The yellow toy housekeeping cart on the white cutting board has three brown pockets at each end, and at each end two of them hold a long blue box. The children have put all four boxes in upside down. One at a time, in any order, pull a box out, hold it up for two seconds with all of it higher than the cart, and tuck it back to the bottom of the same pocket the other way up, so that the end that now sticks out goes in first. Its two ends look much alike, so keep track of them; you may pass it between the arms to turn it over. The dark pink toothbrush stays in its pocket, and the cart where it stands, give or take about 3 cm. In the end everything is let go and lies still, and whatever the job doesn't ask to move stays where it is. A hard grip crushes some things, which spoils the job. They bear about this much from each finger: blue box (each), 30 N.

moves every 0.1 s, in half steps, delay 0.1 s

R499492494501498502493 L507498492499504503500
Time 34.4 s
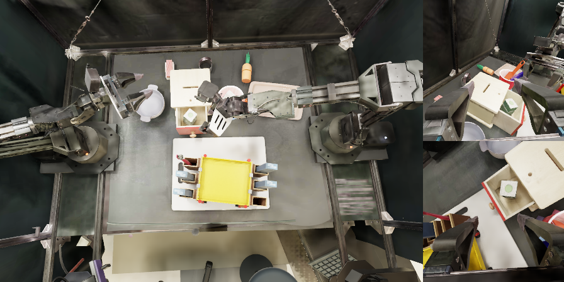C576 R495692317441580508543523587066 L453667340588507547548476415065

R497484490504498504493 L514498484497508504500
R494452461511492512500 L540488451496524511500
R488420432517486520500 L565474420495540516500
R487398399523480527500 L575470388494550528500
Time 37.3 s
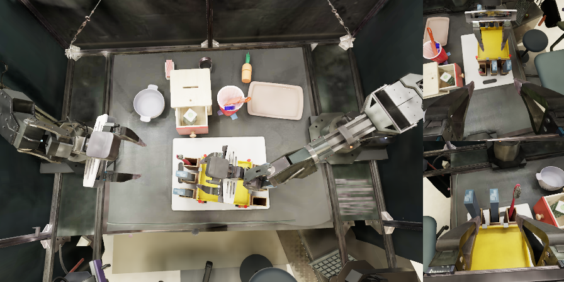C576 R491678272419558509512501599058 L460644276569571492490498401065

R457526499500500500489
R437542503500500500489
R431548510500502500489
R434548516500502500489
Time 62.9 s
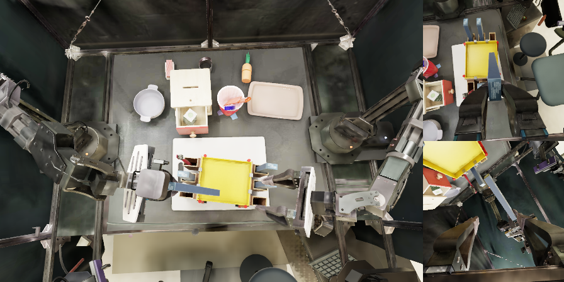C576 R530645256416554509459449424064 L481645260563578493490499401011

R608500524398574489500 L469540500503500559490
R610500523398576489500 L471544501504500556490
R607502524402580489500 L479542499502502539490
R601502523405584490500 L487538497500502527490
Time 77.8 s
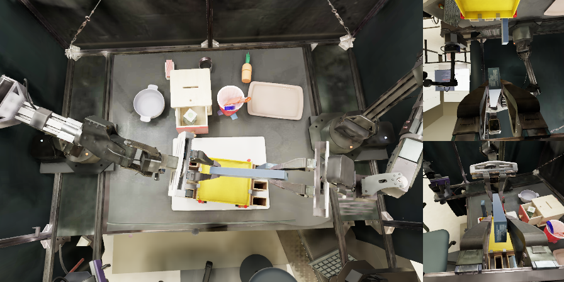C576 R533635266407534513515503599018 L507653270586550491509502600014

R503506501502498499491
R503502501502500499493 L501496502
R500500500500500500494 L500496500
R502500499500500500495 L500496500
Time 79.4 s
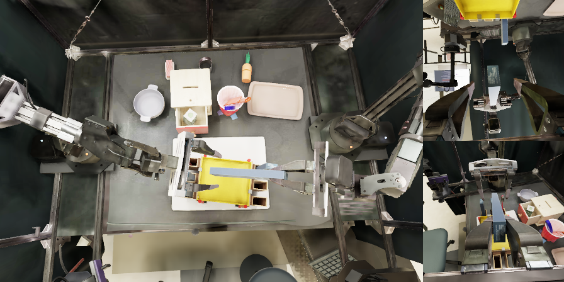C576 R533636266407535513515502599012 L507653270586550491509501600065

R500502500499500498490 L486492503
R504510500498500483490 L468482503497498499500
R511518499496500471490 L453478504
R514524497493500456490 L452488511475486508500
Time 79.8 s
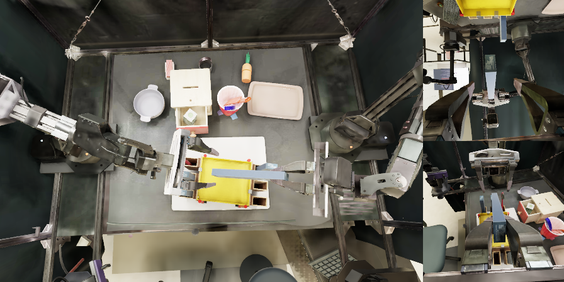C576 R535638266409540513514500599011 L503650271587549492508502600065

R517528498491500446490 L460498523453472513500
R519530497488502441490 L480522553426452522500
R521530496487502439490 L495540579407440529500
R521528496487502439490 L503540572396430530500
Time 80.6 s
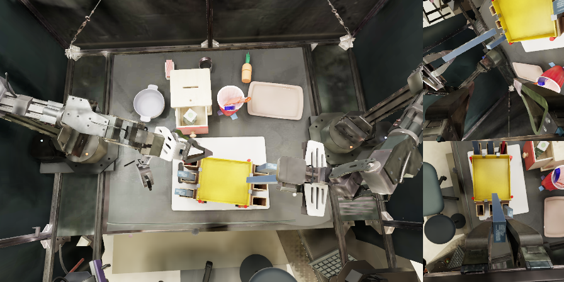C576 R543651265458590508512497599012 L498651283582557492449578537065

R509534495491500464490 L504510500395426515500
R503530496493500481490 L504510500397428514500
R497526495495500494490 L504508500397428514500
R496520497 L504506500397428514500
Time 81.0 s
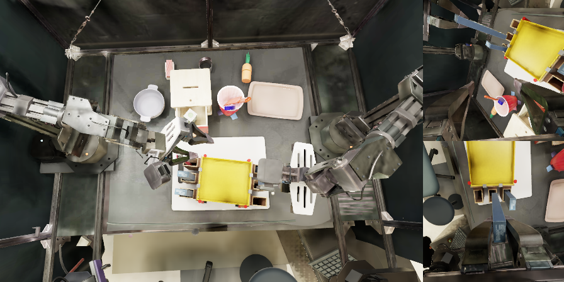C576 R544658265476597505512498599012 L498651283581558491445571456065

R497518499 L505506502395426515500
R499510498 L505506502403432513500
L505508502412438511500
L505506502441458507500
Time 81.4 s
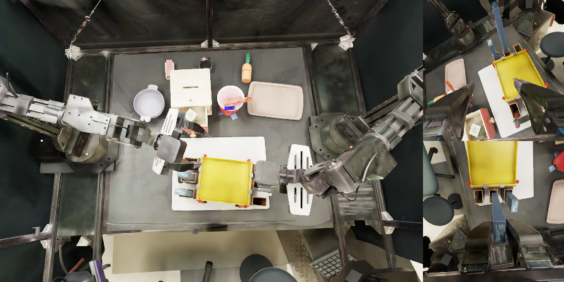C576 R544661265476597505511498599012 L498651283581558489474520406065

L505508502467476506500
L504506503486488503500
R498496501 L504506503494494501500
R499496503 L504506504
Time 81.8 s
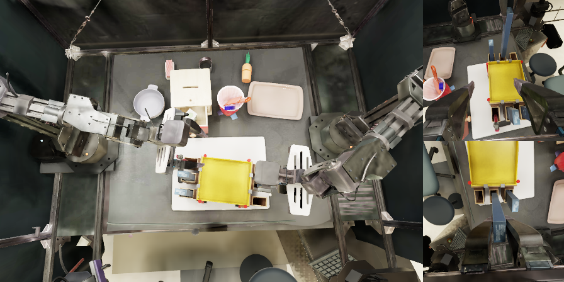C576 R544661264477597504511498599012 L498651283581557489488498401065

L504506503
L504506503
R500496500 L504508503
L504506503
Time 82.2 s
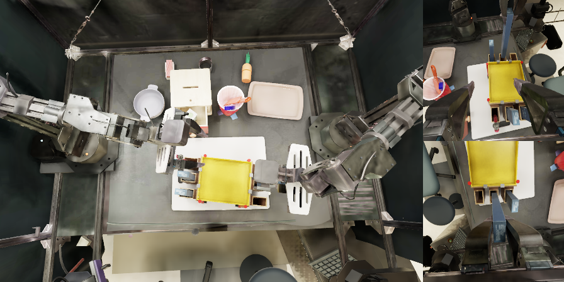C576 R544661265477597504512499599012 L498651284581557489489498401065

L503508501
L501506502
hold
hold
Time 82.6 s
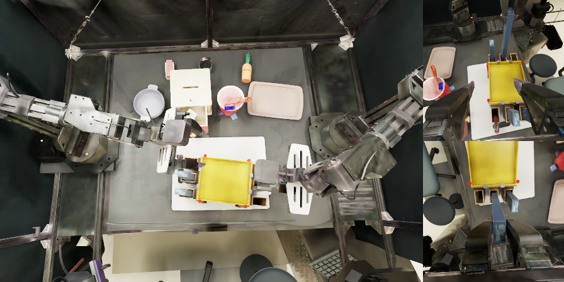C576 R544660265477597504512499599012 L498651284581557490489498401065

hold
R504500498 L500504500
R505500497502498504490
R504510498
R504518498
R499542498
R497560499
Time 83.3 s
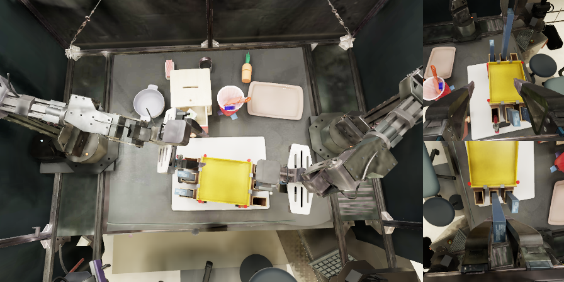C576 R544662265475597504511499599012 L498651284581557490489498401065

R493572499
R494576501
R492580502
R492582502
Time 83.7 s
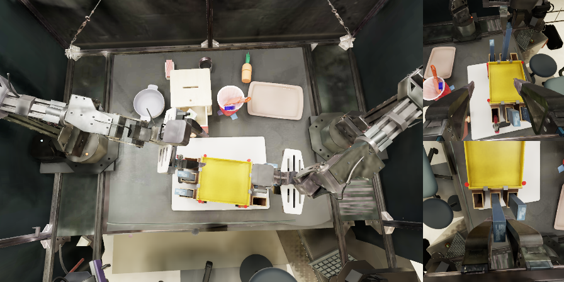C576 R543673264474597503511499599012 L498652284581557490489498401065

R491582505
R491580505
R493558504
R496540504
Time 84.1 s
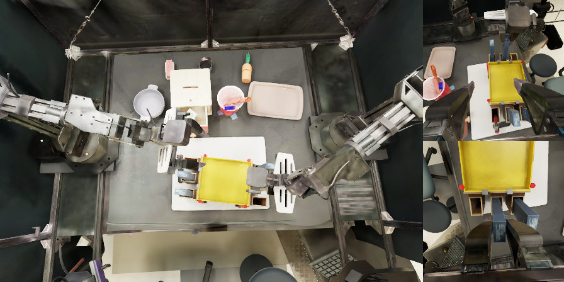C576 R542685264474596503511500599012 L498652284581557490489498401065

R497524504
R497518504
R500514504
R500514504
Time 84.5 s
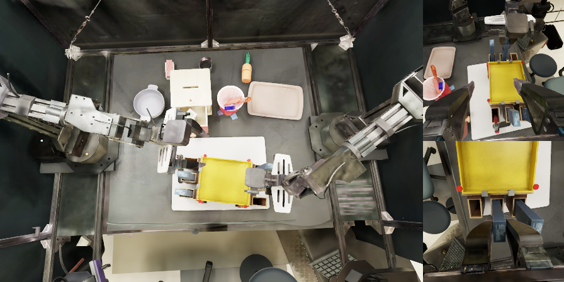C576 R541688264474596503511500599012 L498652284581557490489498401065

R499512503
R500512504
R500510504
R499506503
hold
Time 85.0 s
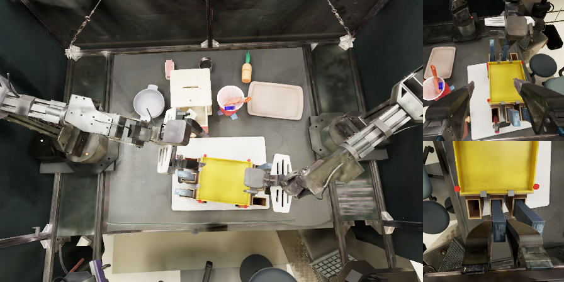C576 R541689265475597504511499599012 L498652284581557490489498401065

hold
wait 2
R500498496500500500540 L500500500500502500494
R501496493500500500540 L498500501500500500494
R502472486500500500540 L505504502
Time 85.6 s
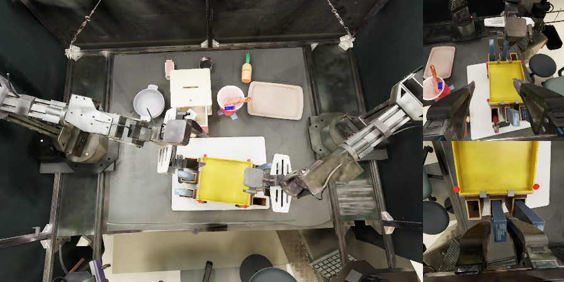C576 R541689265475597505512498599030 L498652284581557489489497401062

R503450480498500501525 L512508496
R507424483497500504512 L544532493
R514408488497498508500 L573552490
R536392504498498523500 L600566490
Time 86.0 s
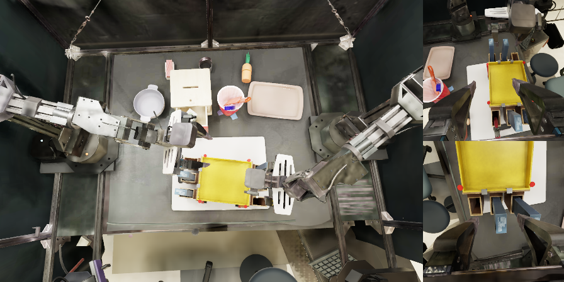C576 R542681264476597506513497599064 L504658283580559490489498401060

R555382519499498538500 L616570486
R572378531500496549500 L623572487
R583380543505496554500 L622572485
R582388546505496554500 L602554489
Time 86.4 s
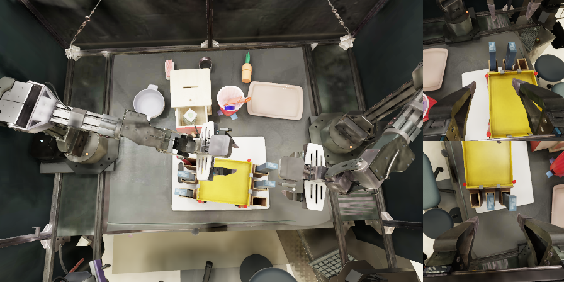C576 R552663268455589506514500599064 L522672281580559490489498401060

R576396544506498551500 L582536490
R552428532505498536500 L549510495
R531456520506498521500 L526492498
R511480512505500509500 L513480498
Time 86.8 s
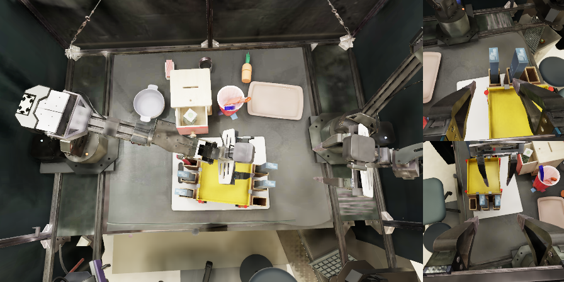C576 R564647275433574507512502599064 L534682280580559490489498401060

R504494504 L508478498
L506478499
L505476497
L505478497
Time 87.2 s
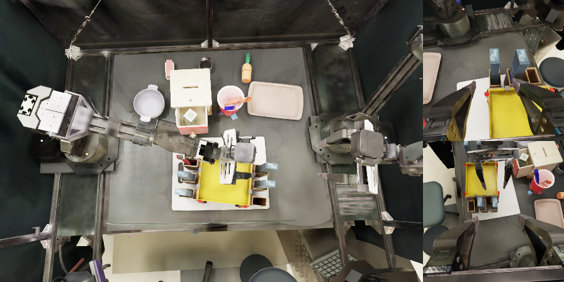C576 R565645276431572508512501599064 L535681280580559490489498401060

L504482500
L501484497
L500488500
L500492500
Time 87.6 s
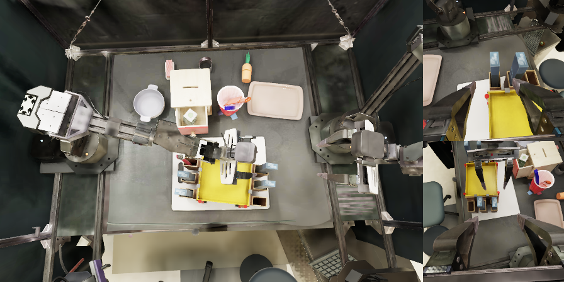C576 R565645276431572508512501599064 L535680280581558490489498401060

L500492500
L498492501
L500492500
L500494500
hold
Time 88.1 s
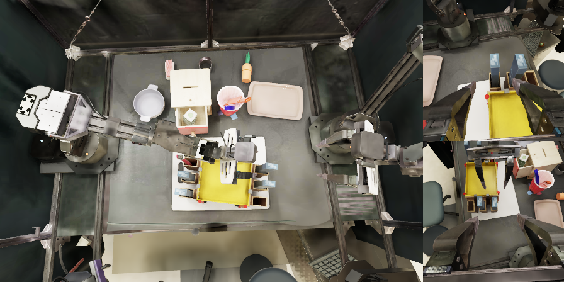C576 R565645276431572508512500599064 L535679280581558490489498401060

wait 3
L506506499501500502494
L513512495501500502494
L532530493501500502489
L548552489500500504489
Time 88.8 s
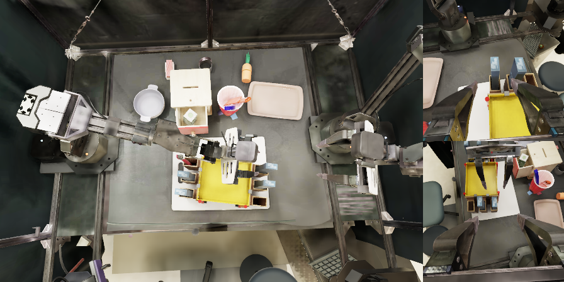C576 R565645276431572508512500599064 L537678280582557490489498401053

L555560490500500504489
L555556493502500504489
L537542497501500502489
L520528499501500502489
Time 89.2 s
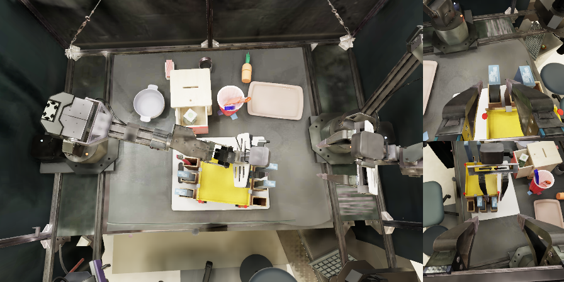C576 R565645276431572508512500599064 L546685278581557490489498401036

L507518501501500502489
L503516501501500502489
L501518502502500504489
L501518502502500504489
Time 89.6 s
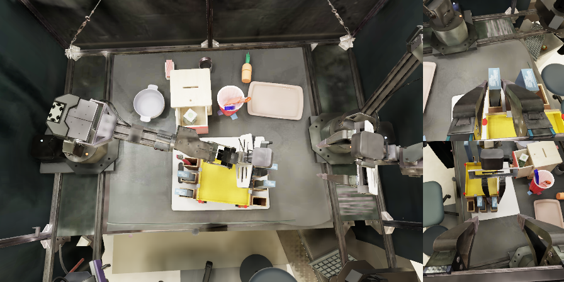C576 R565645276431572508512500599064 L547685278582557490489498401019

L501518502500500504491
L500514500501500502492
L500504500501500502495
L502488499501500502495
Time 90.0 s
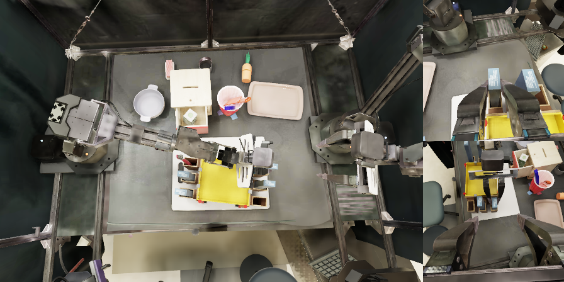C576 R565645276431572508512500599064 L548686278581557490489498401014

L506440499501500502504
L510396497
L516356496
L515338495
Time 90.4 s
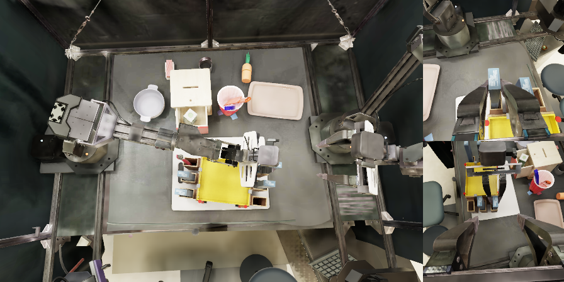C576 R565645276431572508512500599064 L549677278580559491490499401014

L503354496
L494386496
L452434502506508495500
L414468508514512493500
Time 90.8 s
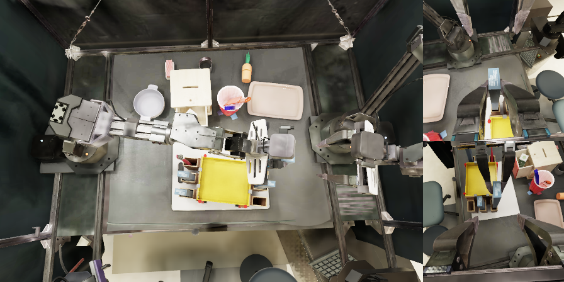C576 R565645276431572508512500599064 L549655278580559491489499401014

L376478511542532485500
L355482515569548481500
L348490510588562478500
L351496506599566479500
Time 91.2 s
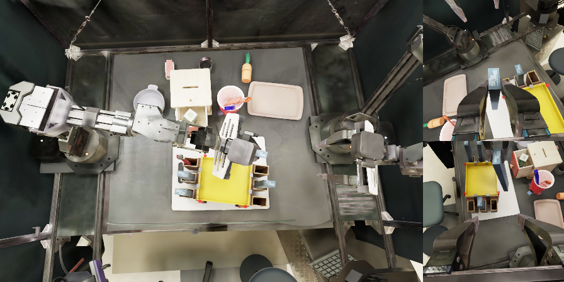C576 R565645276431572508512500599064 L529652282583555491470531410014

L384502505605566481500
L415506500608566483500
L454510498608566488500
L478510496606566489500
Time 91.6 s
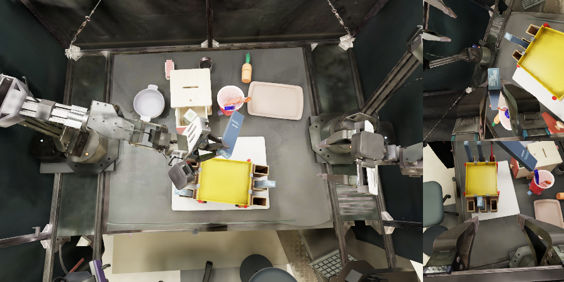C576 R565645276431572508512500599064 L510651284586551492449580469014

R489486501500500509500 L492512493606564489500
R477476503502500517500 L495510494606562489500
R457454504504500529500 L496510496606562489500
R444436504505500540500 L497508495605562491500
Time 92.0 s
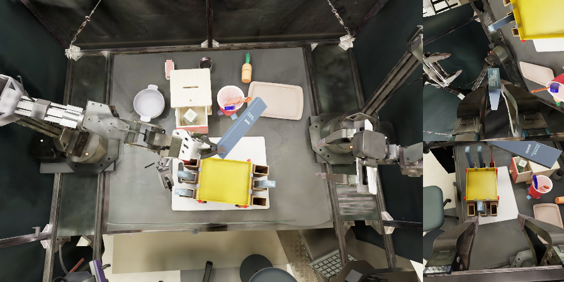C576 R562642276426567509512500599064 L509652283586550493460577550014

R438428507505500545500 L497508495605562490500
R435428508503502546500 L497510495603562490500
R451448509502502535500 L497510499586550492500
R468468507503502523500 L496512502569538494500
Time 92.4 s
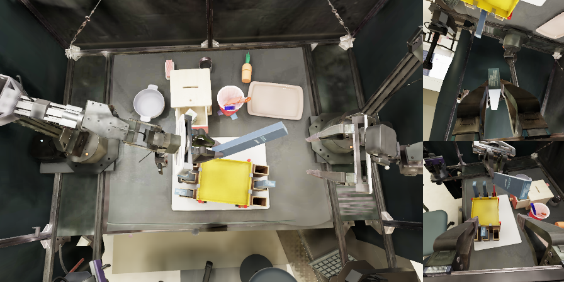C576 R552631277412546509511501599064 L508652282587549492495525597014

R485484505503500510500 L496512502539522498500
R493494504 L498510501518510500500
R497500504 L498510501
R497498504 L498510501
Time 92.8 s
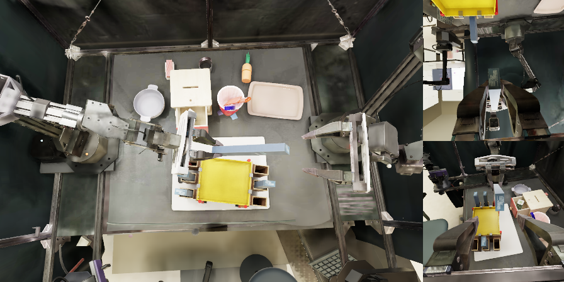C576 R550628277409540509511502599064 L508652283587548492509501600015

L498512501
L498510501
L498508501
L498506501
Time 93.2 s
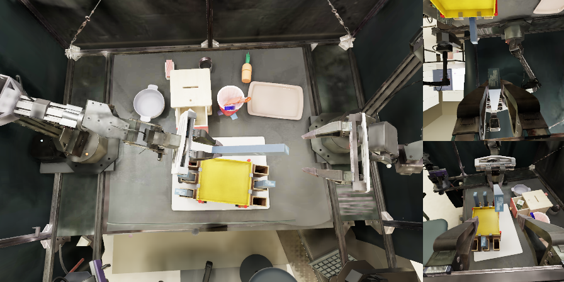C576 R550628277409540510511501599064 L508652283587549492509501600015

hold
hold
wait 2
R490504503500500500494
R482506505500502500494
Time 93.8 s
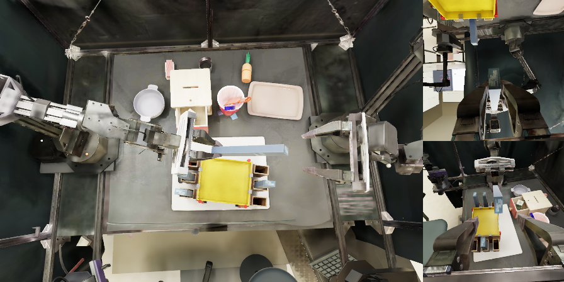C576 R549628277409540510511501599063 L508653283587549492509501600015

R458518510502502499489
R438528511502500499489
R432534512501500497489
R435536508501500497489
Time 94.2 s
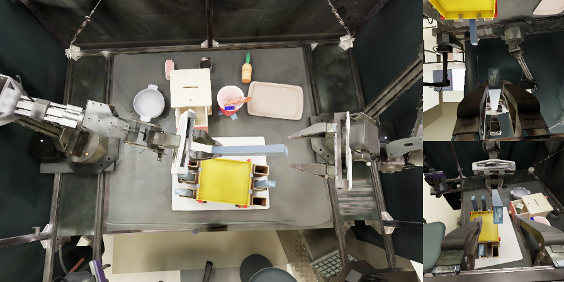C576 R541630279409539511512500599050 L508653283587549492509501600015

R459524503499500498489
R480516501499498498489
R496508497499498498489
R501508497499498498489
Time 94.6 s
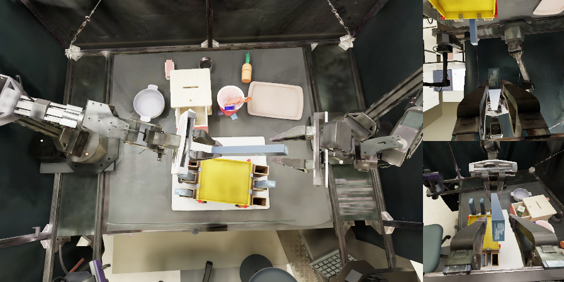C576 R534633280409540511512500599032 L508653283587549492509501600015

R502506499499500498489
R502504499499500498489
R502504499499500498489
R500504500500500500489
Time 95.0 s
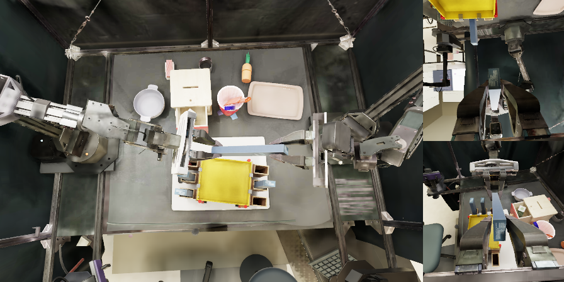C576 R534634280409540510511500599018 L508653283587549492509500600015

R500502500500500500491
R501502502500500500492
R500500500500500500493
R502500499500500500494
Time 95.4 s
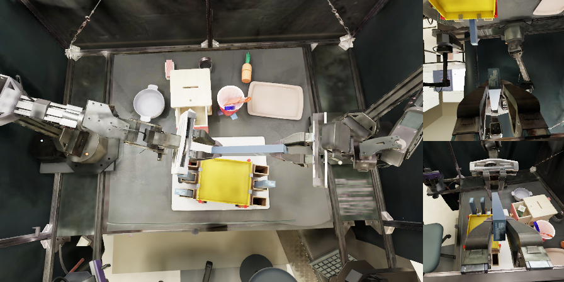C576 R534634280409540511511500599011 L508653283587549492509500600015

R500500500500500500495
R500502500500500500495
R500502500500500500504
hold
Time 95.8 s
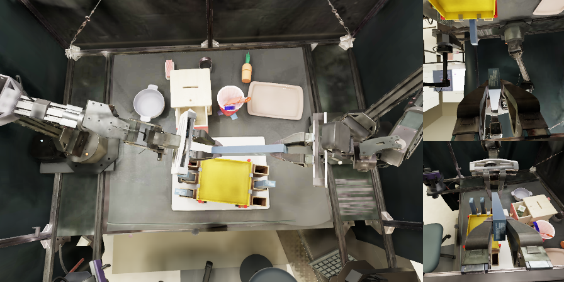C576 R534634280409540511512500599011 L508653283587549492509500600015

hold
hold
hold
R501500497500500500490 L502500499500500500540
L502498499500500500540
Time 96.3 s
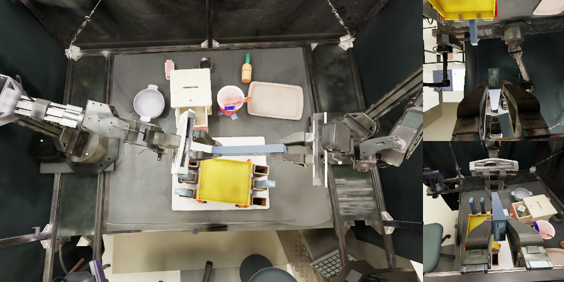C576 R534634280409540511512500599012 L508653283587549492509500600020

L501500502498500501539
L500500500498500501519
L501500502500500500507
hold
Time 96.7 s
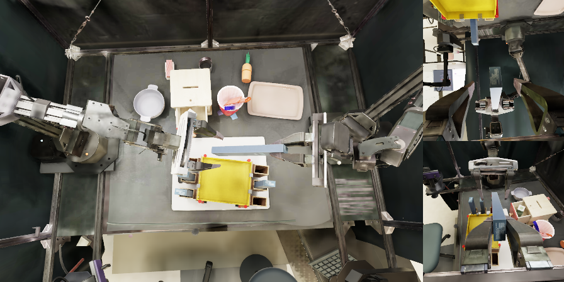C576 R534634280409540511512500599012 L508653282587549491509501600065

hold
hold
R502498499499500498490 L494494501
R502498499 L485492501
R508508498496500484490 L468478503
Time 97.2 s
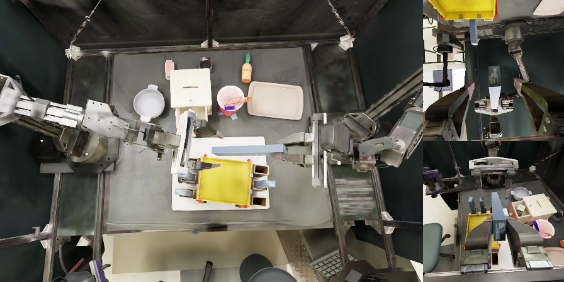C576 R534635280409541511512499599012 L507653283587549492509501600065

R514518497496500471490 L451474505
R521528498493500456490 L450482503
R527536500491502446490 L457488499
R530540501491504442490 L474500493
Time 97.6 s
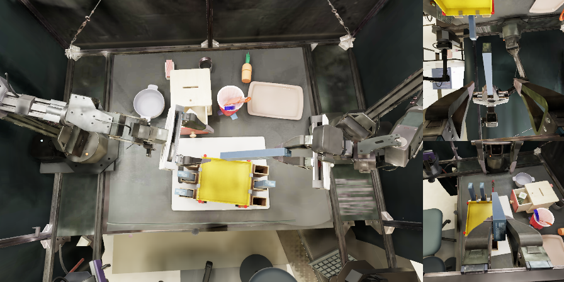C576 R538640279422561509511498599012 L500646285588548493508501600065

R533542499490504440490 L487508491
R533542494490502440490 L494514492
R534540496490502440490 L496512493
R531540495491502442490 L496512493
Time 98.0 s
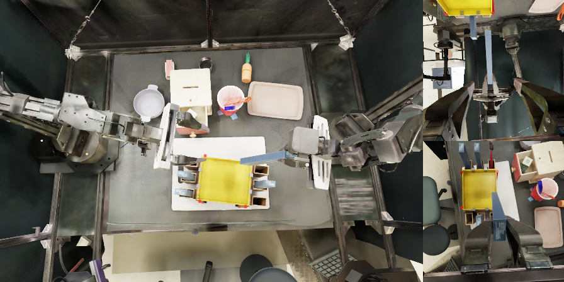C576 R543647278446584508511498599012 L499646285587548493508501600065

R529544496491500446490 L497510495
R519544497493500463490 L499508494
R510538497494500479490 L499504498
R504532498495500489490
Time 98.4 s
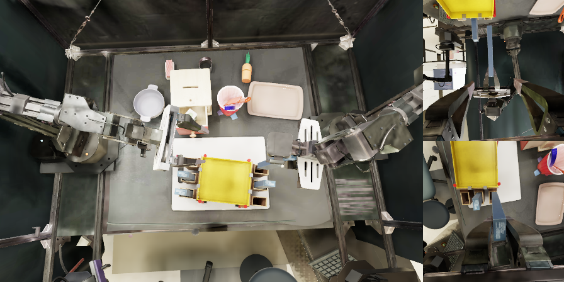C576 R547655278471596505512498599012 L498647284587549492509501600065

R503534501497500495490
R501524502
R502514504
R502506504
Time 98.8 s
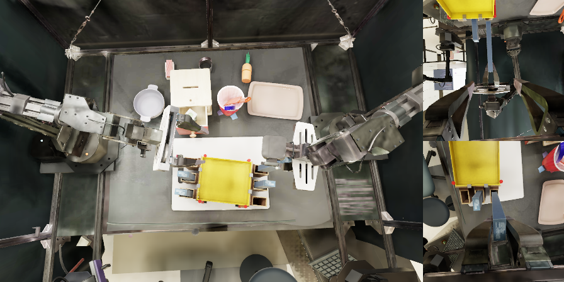C576 R547660277474596504511499599012 L498647284587549492509501600065

R503504505
R503502505
R502502504
R504500503
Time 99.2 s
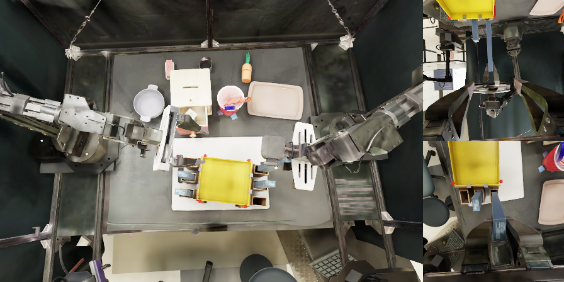C576 R547660277474597504512499599012 L498647284587549492509501600065

hold
hold
hold
hold
